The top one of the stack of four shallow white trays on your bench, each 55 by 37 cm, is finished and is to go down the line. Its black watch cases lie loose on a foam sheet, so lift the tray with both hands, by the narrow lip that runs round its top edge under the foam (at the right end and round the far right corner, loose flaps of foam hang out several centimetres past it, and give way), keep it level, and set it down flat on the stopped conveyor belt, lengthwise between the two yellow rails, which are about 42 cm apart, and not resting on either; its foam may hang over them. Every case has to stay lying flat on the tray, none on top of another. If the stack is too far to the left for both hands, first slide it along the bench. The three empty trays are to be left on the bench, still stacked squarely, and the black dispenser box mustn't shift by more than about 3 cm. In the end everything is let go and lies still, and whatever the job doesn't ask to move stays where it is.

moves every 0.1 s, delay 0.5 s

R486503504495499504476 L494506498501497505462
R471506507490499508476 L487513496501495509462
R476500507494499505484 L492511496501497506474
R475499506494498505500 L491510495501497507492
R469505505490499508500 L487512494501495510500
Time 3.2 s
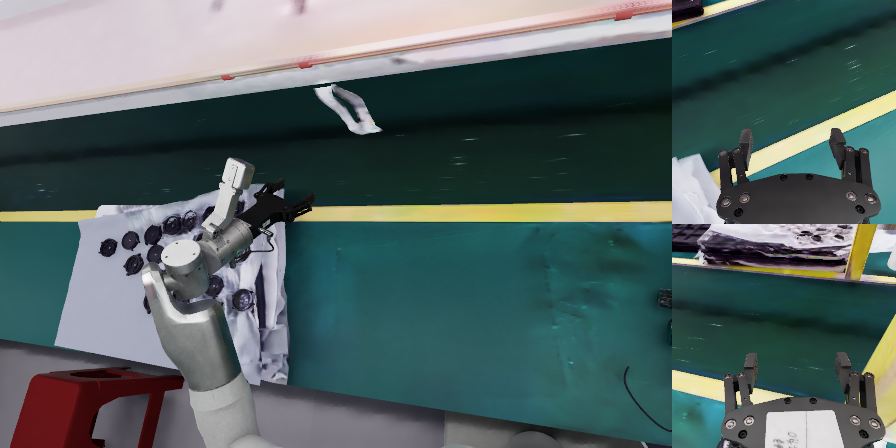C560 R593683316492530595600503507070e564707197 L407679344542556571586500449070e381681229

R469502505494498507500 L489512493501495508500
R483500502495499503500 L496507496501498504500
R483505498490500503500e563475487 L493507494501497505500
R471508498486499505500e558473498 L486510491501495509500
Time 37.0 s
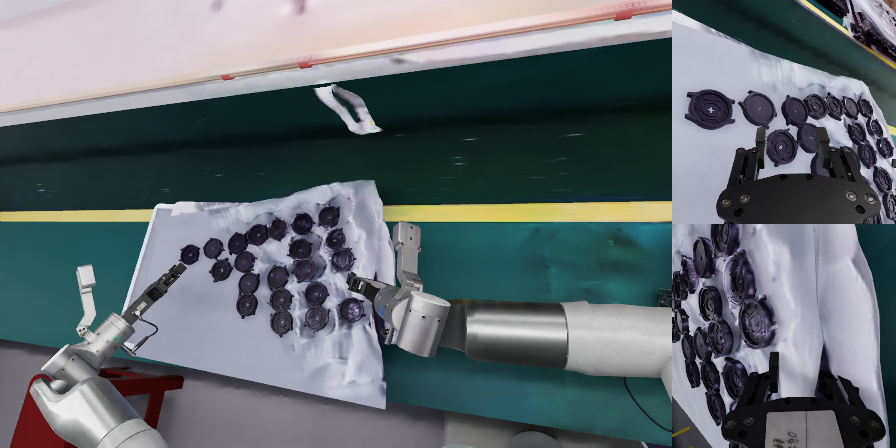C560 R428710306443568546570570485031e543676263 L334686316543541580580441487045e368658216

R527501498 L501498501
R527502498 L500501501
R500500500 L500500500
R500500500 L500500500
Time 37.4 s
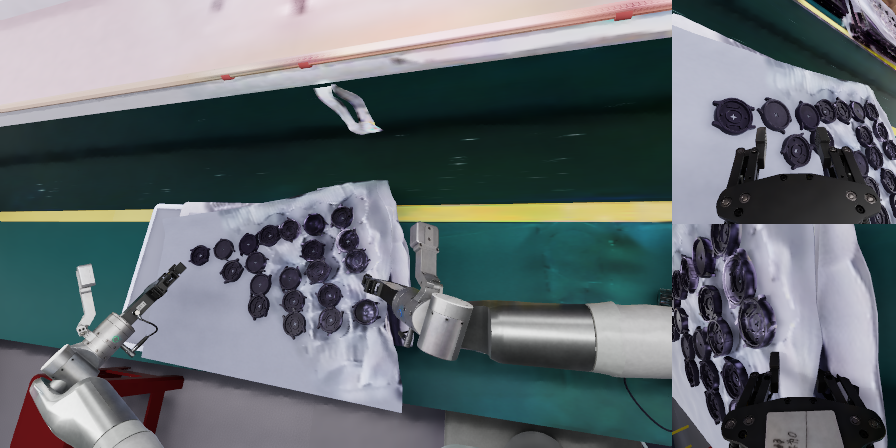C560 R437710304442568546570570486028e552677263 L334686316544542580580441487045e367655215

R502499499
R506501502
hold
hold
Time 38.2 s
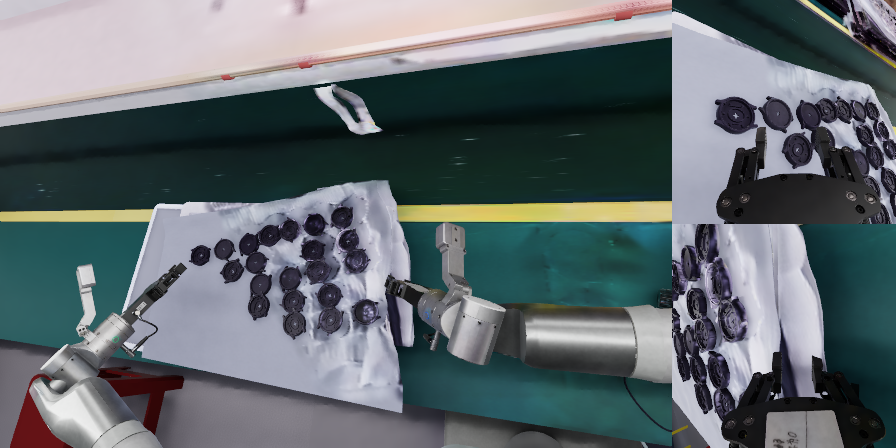C560 R446710303443568546571569485026e561678261 L334686316544542580580441487045e367655215

R497499499503499515500
R499504498501500517500
R497503498502500518500
R496503500502500517500
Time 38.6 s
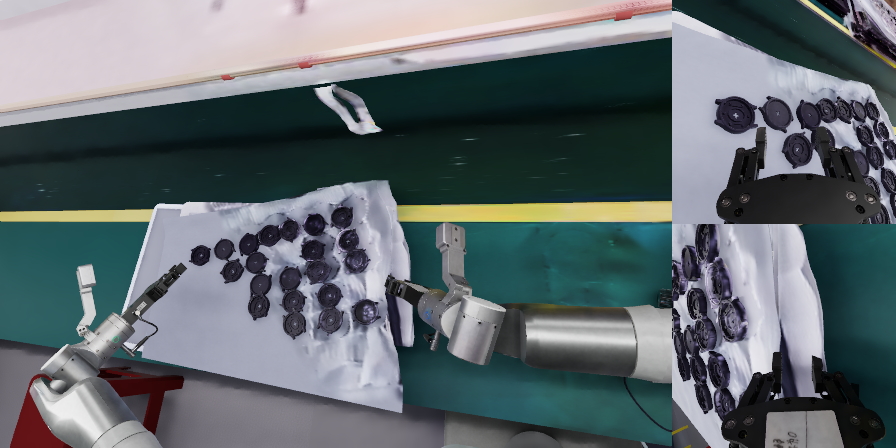C560 R446710303443568546570569485026e562678260 L334686316543542580580441488045e367655215

R495503501502500517500
R494503504502500516500e501520476
R495506504501500512500e497518480
R496505504500501510500
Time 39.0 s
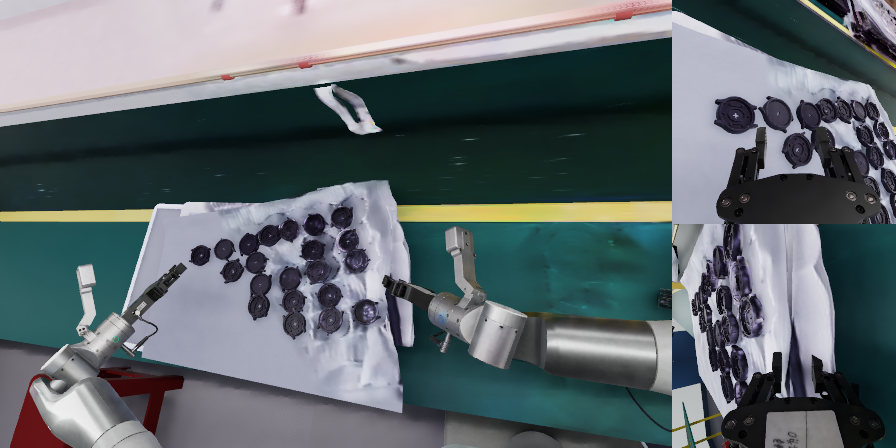C560 R444709303429551548554584490026e567684254 L334686316543542580580441488045e367655215

R495503503500501507500
R493502502500500505500
R492501502501500504500
R495501502500500502490
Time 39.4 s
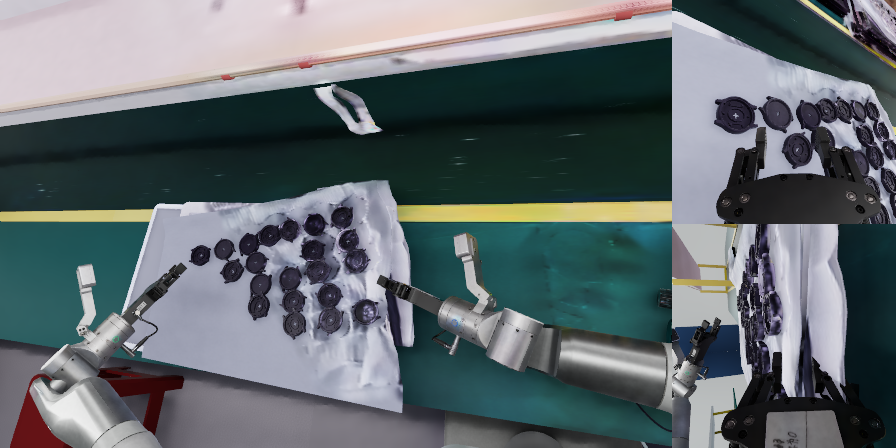C560 R441708303418530549532595495026e570691245 L334686316543542580580441488045e367655215

R496501501
R498500501500500500479
R499500501500500500484
R500500501500500500489
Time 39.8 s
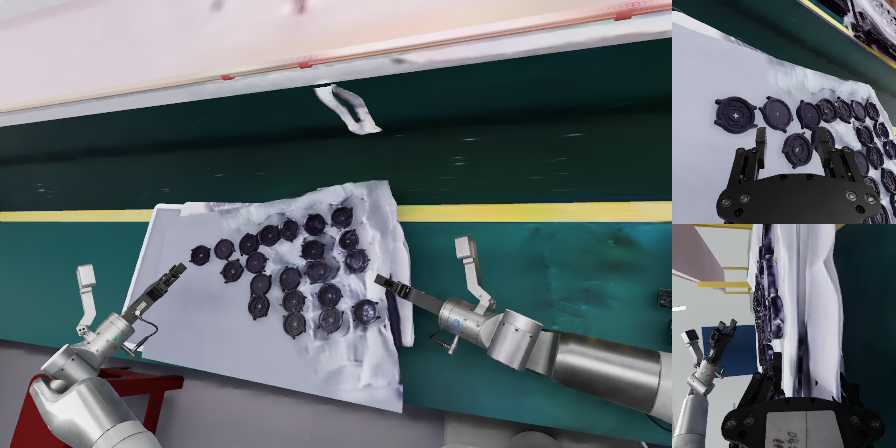C560 R438709304416521549522598495026e568694242 L334686316543542580580441488045e367655215

R500500501500500500489
R500500501500500500489
hold
R505500500
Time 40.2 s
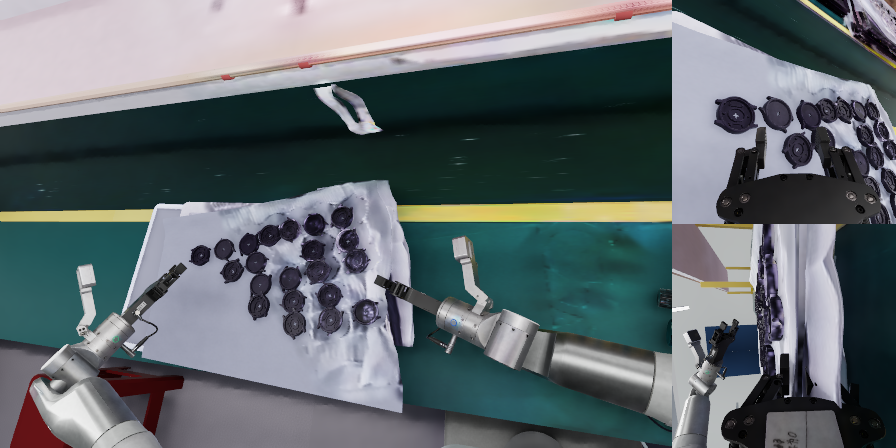C560 R437710304415520549521598495013e567695242 L334686316543542580580441488045e367655215

R510500499
R515500498
R518500498
R520500498 L500501500e498492499
R521500498 L499503500e498490500
R521500497 L498510499
R521500497e516500487 L497508501
